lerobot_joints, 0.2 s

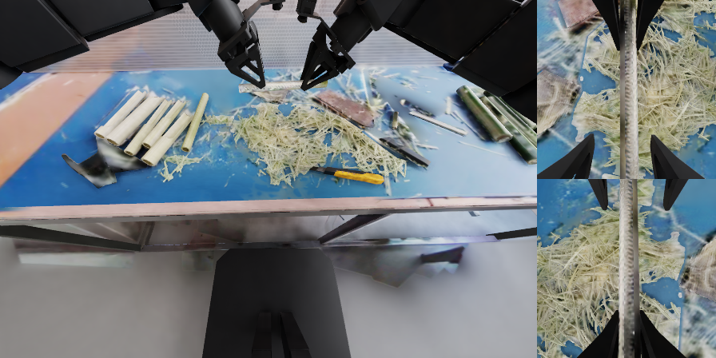R joints -84 31 76 -75 -94 52 70, 595 -60 111, -5 56 -82, 100 9 0, 17. L joints 93 -32 -87 84 95 -33 -65, 590 46 128, 5 -50 -86, -100 -8 -2, 50. Torso joints 140. Base. Camera 219 26 305, 50 0 -86, 0 -100 -1
{"right_j1.pos": -84.1, "right_j2.pos": 31.0, "right_j3.pos": 76.3, "right_j4.pos": -75.1, "right_j5.pos": -93.8, "right_j6.pos": 51.7, "right_j7.pos": 69.9, "right_grip.pos": 17, "left_j1.pos": 93.5, "left_j2.pos": -32.2, "left_j3.pos": -87.1, "left_j4.pos": 84.4, "left_j5.pos": 94.6, "left_j6.pos": -33.3, "left_j7.pos": -65.1, "left_grip.pos": 50, "t1.pos": 140.0, "forward.pos": 0.0, "left.pos": 0.0, "turn_left.pos": 0.0}

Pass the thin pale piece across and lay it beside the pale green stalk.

{"right_j1.pos": -84.6, "right_j2.pos": 31.0, "right_j3.pos": 76.8, "right_j4.pos": -75.1, "right_j5.pos": -93.8, "right_j6.pos": 51.7, "right_j7.pos": 68.8, "right_grip.pos": 0, "left_j1.pos": 93.0, "left_j2.pos": -31.8, "left_j3.pos": -87.2, "left_j4.pos": 84.4, "left_j5.pos": 94.2, "left_j6.pos": -33.1, "left_j7.pos": -64.7, "left_grip.pos": 51, "t1.pos": 140.0, "forward.pos": 0.0, "left.pos": 0.0, "turn_left.pos": 0.0}
